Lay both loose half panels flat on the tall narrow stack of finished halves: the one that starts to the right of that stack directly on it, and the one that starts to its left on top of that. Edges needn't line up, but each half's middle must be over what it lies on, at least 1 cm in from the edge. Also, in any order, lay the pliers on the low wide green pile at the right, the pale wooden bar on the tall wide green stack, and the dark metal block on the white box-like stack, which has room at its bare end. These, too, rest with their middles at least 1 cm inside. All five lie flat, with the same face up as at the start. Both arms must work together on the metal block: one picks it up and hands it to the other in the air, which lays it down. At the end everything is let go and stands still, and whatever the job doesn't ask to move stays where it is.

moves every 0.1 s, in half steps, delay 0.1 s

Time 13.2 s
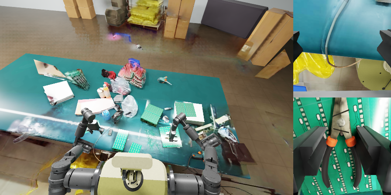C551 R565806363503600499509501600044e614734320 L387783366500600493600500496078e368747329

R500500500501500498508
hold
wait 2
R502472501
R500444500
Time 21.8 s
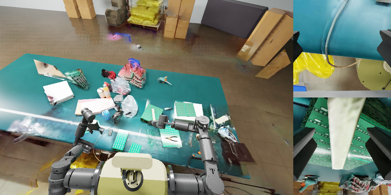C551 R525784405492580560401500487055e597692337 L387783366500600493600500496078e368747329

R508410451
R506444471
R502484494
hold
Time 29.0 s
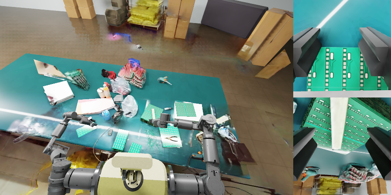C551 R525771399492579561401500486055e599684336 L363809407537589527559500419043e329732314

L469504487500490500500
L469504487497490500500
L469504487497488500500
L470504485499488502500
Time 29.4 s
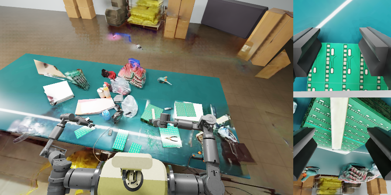C551 R525771399492579561401500486055e599684336 L358809406536589529563500422043e326732309

L451512474497484503500e477502462
L461510477499488502500
L472508484500490500500
L470506482499490502500
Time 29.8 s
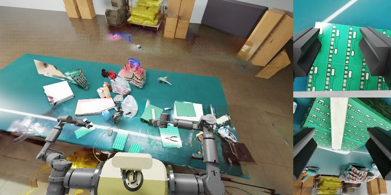C551 R525771399492579561401500486055e599684336 L352809403533588533570500429044e323732304

L472504484499490502500
L472504484499490502500
L473506479499490502500
L471506478499490502500
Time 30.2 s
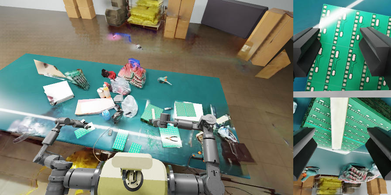C551 R525771399492579561401500486055e599684336 L347809400530588536576500435044e321732300

L471506478499490502500
L473504479499490502500
L471506478497492500500
L456514465495488503500e486496467
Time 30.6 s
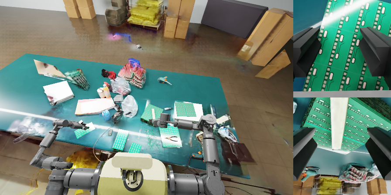C551 R525771399492579561401500486055e599684336 L343809398529588537579500439044e319731295

L466510469496488502500
L441520449495480503500e483498449
L462512465497486503500
L477506478499490502500
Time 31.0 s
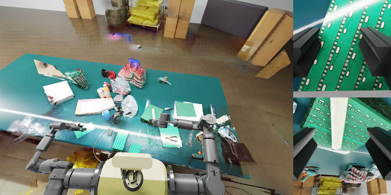C551 R525771399492579561401500486055e599684336 L337809393525588540585500447044e317730289

L478508473497492500500
L477506475499492502500
L475506474499490502500
L466516460495488503500e496504465
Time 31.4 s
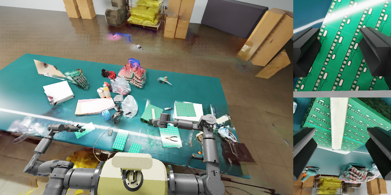C551 R525771399492579561401500486055e599684336 L334809390523588541587500451044e316730285

L485490477496496502500
L495456493
L495444490
L490444484
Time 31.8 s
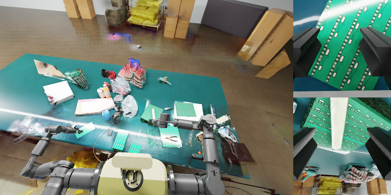C551 R525771399492579561401500486055e599684336 L331803387521589540588501453044e314728281

L488446480
L488446480
L495468488
L500494497
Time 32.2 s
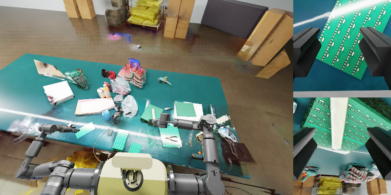C551 R525771399492579561401500486055e599684336 L328793383520589540589501453044e312725279

hold
hold
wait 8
L503504503e502504504
L512516510500504497500e505510515
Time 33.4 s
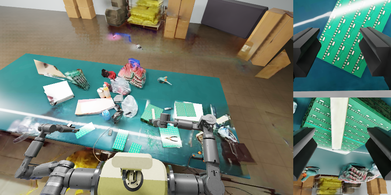C551 R525771399492579561401500486055e599684336 L329793383521590539588500453044e313725281

L525528524498508496500e514520533
L541536535497514495500e520526551
L560538546498520493500e527526567
L577536555498524496500e532520577
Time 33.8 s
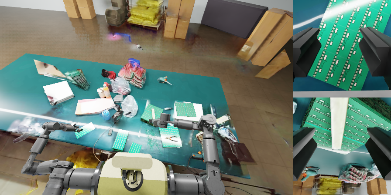C551 R525771399492579561401500486055e599684336 L337801389528589535583496445044e316729290

L587526561498528499500e535512588
L590512564502532501500e540502592
L584500562503532505500e539492586
L571492555502530507500e536484578
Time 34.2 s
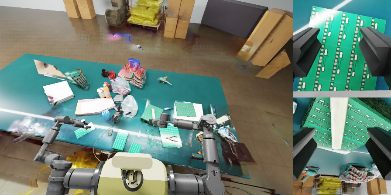C551 R525771399492579561401500486055e599684336 L355806401534590528569497427044e323730306

L552488544503524505500e529482562
L532488527503514505500e517488533
L511496509e505494512
hold
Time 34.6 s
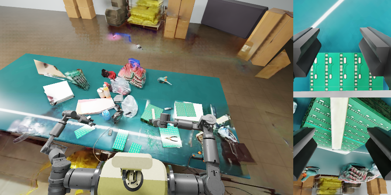C551 R525771399492579561401500486055e599684336 L362805407533591525559500420044e328728315

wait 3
L500502500
L500504500
L502504501
L502504501
L500506500498498499500
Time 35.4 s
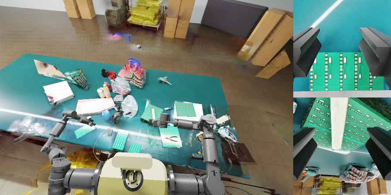C551 R525771399492579561401500486055e599684336 L362805407533591524560500420044e328728316

L499506502
L500504500
L500504500
L500506500
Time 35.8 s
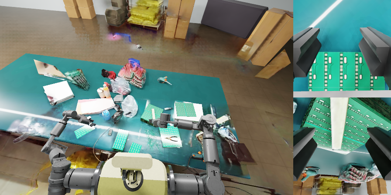C551 R525771399492579561401500486055e599684336 L362806407533591524560499420044e328728316

L499504502
L499504502
L500506500
L500506500
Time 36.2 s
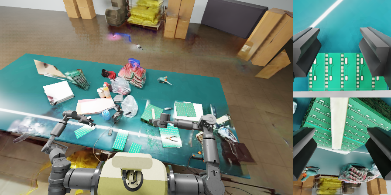C551 R525771399492579561401500486055e599684336 L362807407534591524560499420044e329728316

L500504500
L500504500500498500500
L500506500
L500506500
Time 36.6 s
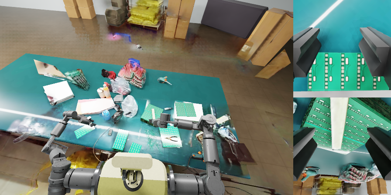C551 R525771399492579561401500486055e599684336 L362808407533591525561499421044e329729316

hold
L500502500
L497504500
L500504500
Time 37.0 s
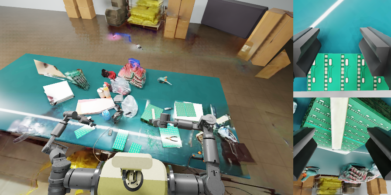C551 R525771399492579561401500486055e599684336 L362808407533591525561499421044e329729316

L500504500
L500504500
L500504500
L500504500
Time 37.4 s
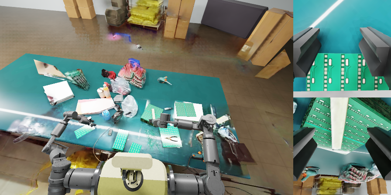C551 R525771399492579561401500486055e599684336 L362809407533591525561499421044e329729316

L500504500
L500504500
L500504500
L500504500
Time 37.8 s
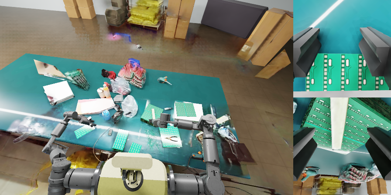C551 R525771399492579561401500486055e599684336 L362810407533591525561499421044e329730316

L500500500
hold
hold
L500498497
L500496497
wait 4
L495504496
L494508492500502500500
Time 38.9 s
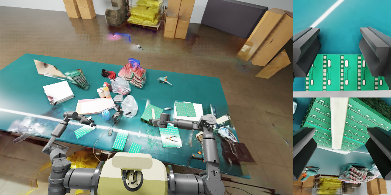C551 R525771399492579561401500486055e599684336 L362810407533591525561500420044e329730315

L485506490500498500500
L476502488500494500500
L474502488500492500500
L474502488500490500500
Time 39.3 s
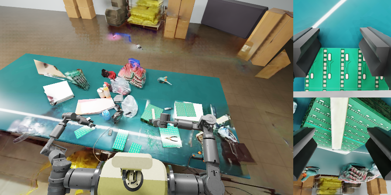C551 R525771399492579561401500486055e599684336 L359810406534590527563500422044e327730312

L472504487500490500500
L478502489499494502500
L478504489499492502500
L473504485499490502500
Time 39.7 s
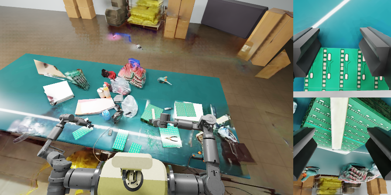C551 R525771399492579561401500486055e599684336 L355809404532590529567500426044e324730308

L479502487500492500500
L479502487500492500500
L475504486497490500500
L478504486497492500500
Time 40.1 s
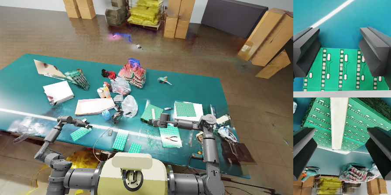C551 R525771399492579561401500486055e599684336 L350809402530590531572500430044e322729305

L479502485499492502500
L473504482499490502500
L478504486500492500500
L500500500500500500500
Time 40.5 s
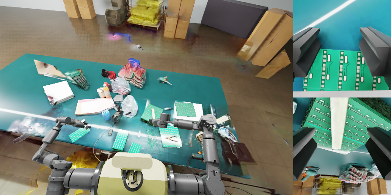C551 R525771399492579561401500486055e599684336 L348809400529590533575500434044e320729302

L500500500500500500500
L510504506
L508500506
L503500503
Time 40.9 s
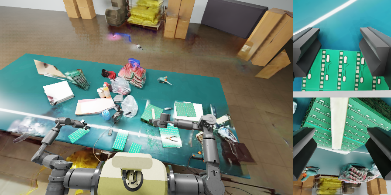C551 R525771399492579561401500486055e599684336 L347810399528591532575500434044e320729301

hold
hold
L494500495500498500500
L485500490499494502500
L480502486499492502500
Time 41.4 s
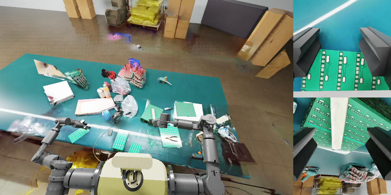C551 R525771399492579561401500486055e599684336 L346810399528590533577500436044e320729300

L480502483500494500500
L480502483500494500500
L482502484500494500500
L480502483500494500500
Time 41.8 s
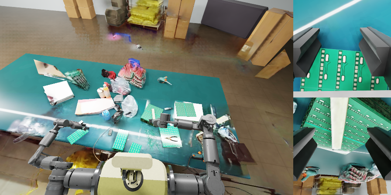C551 R525771399492579561401500486055e599684336 L343809396526590535579500439044e318728296

L480502480500492500500
L480502480499492502500
L482502482499494502500
L483502483500494500500
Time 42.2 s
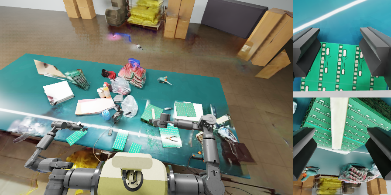C551 R525771399492579561401500486055e599684336 L339809393524590536583500444044e316727292

L483502483500494500500
L483502483500494500500
L483502480499494502500
L483502480499494502500
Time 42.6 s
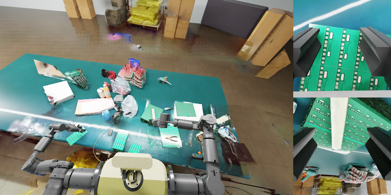C551 R525771399492579561401500486055e599684336 L336809390522590537585500448044e314727287

L482502482500494500500
L490496487
L497490492
L493448489
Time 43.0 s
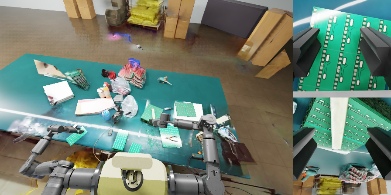C551 R525771399492579561401500486055e599684336 L333809387521590537587500450044e313725284

L487410481
L490442487
L497488495
hold
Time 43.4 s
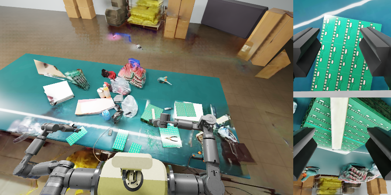C551 R525771399492579561401500486055e599684336 L331797385521590538587501450044e311721282

hold
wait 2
L509506508500504500500
L517510514500506500500
L518510518500508500500
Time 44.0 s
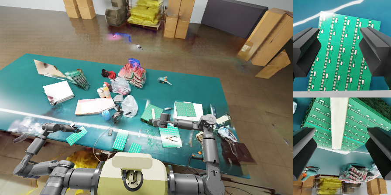C551 R525771399492579561401500486055e599684336 L333799385522591536586500448044e311721284

L517512520500508500500
L517510520500506500500
L517510520500508500500
L513508516500506500500
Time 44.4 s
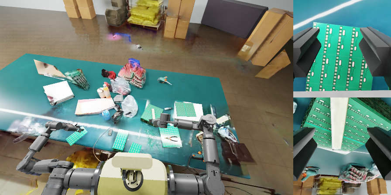C551 R525771399492579561401500486055e599684336 L336801389524591534582500443044e312721289

L515508516500506500500
L517510517500508500500
L517510520500506500500
L517512520500506500500
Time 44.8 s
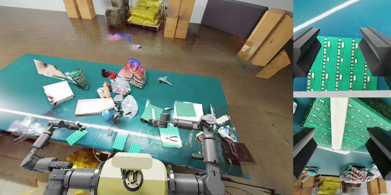C551 R525771399492579561401500486055e599684336 L340804392525591533580500440044e314723294

L518512518500508500500
L520512520500508500500
L514508515
L506512508
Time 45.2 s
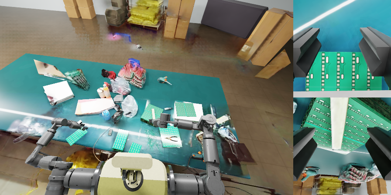C551 R525771399492579561401500486055e599684336 L343806396527591532577500436044e317725298

L502520501
L501516498
L498510499
L495506496
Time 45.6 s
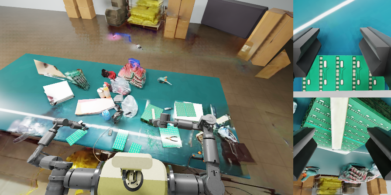C551 R525771399492579561401500486055e599684336 L343809396527591532577500436044e317726298

L495506493
L492504491
L491504489
L489502482
